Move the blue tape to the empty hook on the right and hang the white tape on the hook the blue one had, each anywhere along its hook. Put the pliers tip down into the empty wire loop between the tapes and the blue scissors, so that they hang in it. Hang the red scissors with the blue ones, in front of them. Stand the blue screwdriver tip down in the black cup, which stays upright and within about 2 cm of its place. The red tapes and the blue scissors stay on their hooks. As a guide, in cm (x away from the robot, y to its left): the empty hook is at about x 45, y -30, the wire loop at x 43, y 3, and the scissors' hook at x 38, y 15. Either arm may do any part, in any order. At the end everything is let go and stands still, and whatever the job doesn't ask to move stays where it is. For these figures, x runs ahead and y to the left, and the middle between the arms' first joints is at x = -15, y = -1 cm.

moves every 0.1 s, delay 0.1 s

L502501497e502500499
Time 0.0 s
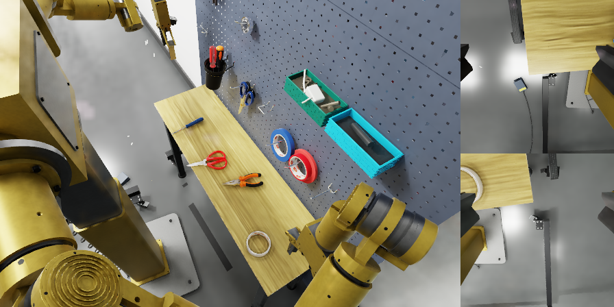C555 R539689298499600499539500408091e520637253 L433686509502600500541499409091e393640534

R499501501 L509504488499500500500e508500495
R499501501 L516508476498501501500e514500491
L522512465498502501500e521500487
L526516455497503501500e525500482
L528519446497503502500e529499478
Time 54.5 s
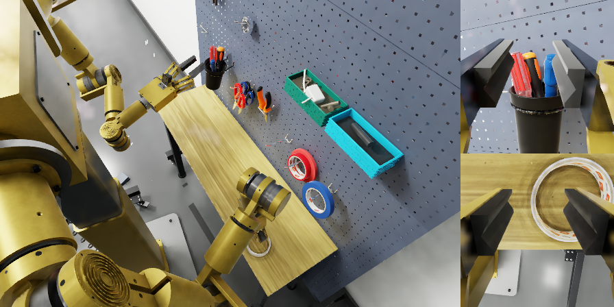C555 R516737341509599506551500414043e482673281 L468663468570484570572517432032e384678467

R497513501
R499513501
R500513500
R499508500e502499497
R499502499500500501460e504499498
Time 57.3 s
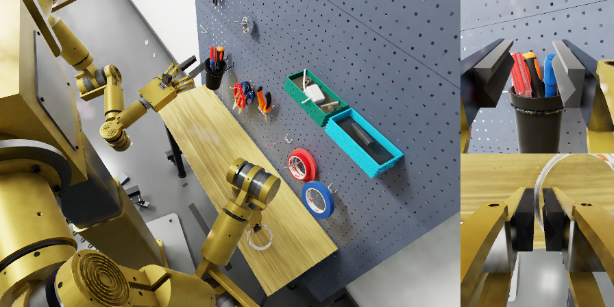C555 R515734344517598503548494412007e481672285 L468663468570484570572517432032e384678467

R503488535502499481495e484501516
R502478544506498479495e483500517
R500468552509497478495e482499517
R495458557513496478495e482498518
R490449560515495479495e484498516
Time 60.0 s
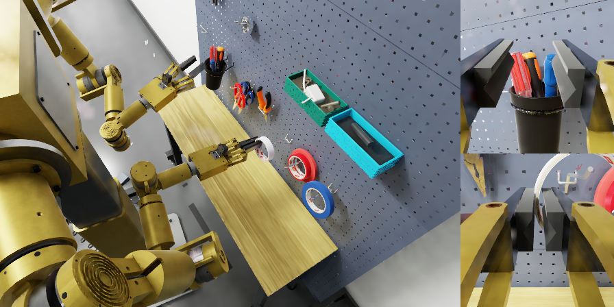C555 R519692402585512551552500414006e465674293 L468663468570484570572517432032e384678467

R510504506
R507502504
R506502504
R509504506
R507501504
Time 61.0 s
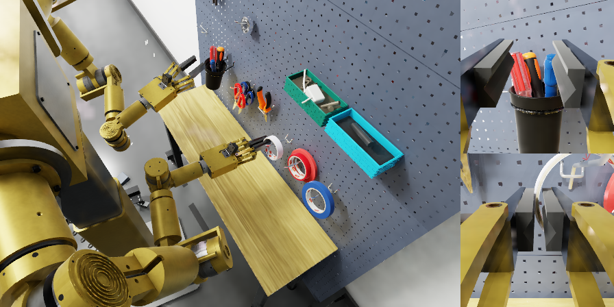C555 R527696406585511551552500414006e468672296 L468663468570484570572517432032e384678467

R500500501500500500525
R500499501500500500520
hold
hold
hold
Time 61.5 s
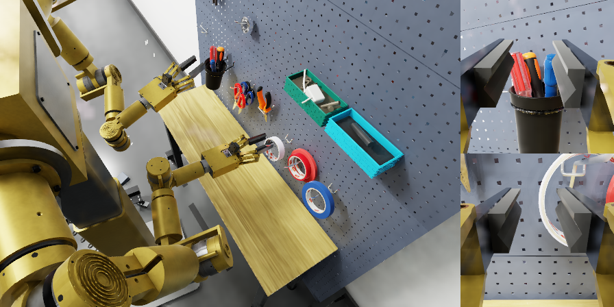C555 R528697407585512551551500414030e468672296 L468663468570484570572517432032e384678467

hold
R495499497
R490499494
R488500494
R488500494
R489500494
R489500494
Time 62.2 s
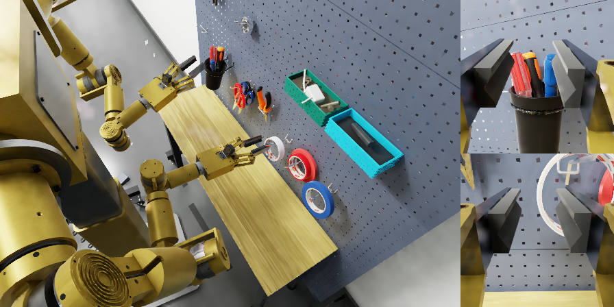C555 R524696404585512551551501414030e466673295 L468663468570484570572517432032e384678467

R488500493
R489501494
R493501496
R493500497
R493500496
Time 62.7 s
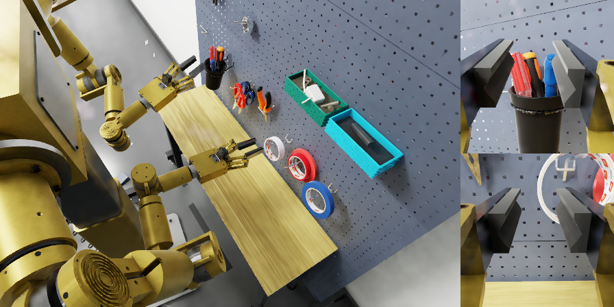C555 R519696401585512551551501414030e464674293 L468663468570484570572517432032e384678467

R493501496
R493500496
R494498497
R494498497
R495498497
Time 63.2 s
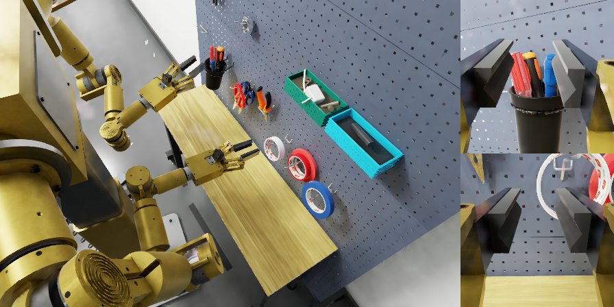C555 R516696399585512551551500414030e462675291 L468663468570484570572517432032e384678467

R494495497
R493492496
R492491496
R492491496
R496496498
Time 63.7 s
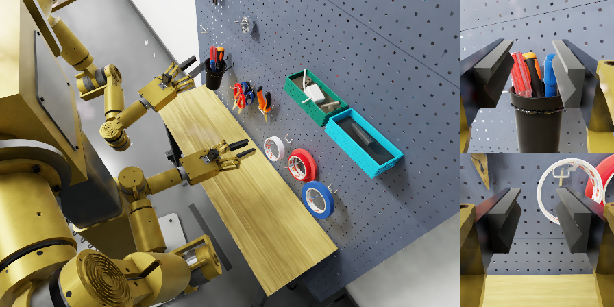C555 R512692397585512551551500414030e461676290 L468663468570484570572517432032e384678467

hold
hold
hold
hold
hold
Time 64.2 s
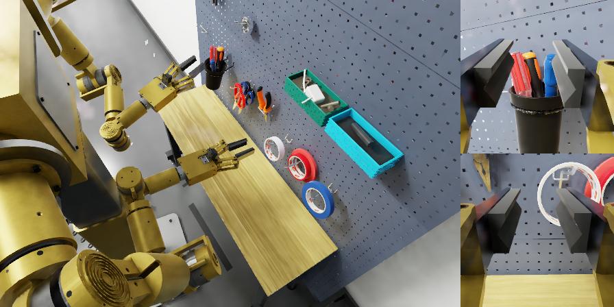C555 R511691397585512551551501414030e461676290 L468663468570484570572517432032e384678467

hold
hold
hold
hold
hold
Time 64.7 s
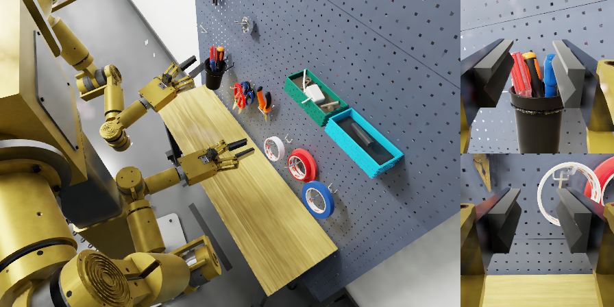C555 R511691397585512551551501414030e461676290 L468663468570484570572517432032e384678467

hold
hold
hold
hold
hold
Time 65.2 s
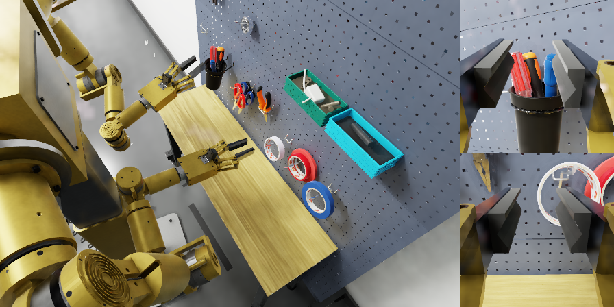C555 R511691397585512551551501414030e461676290 L468663468570484570572517432032e384678467

done
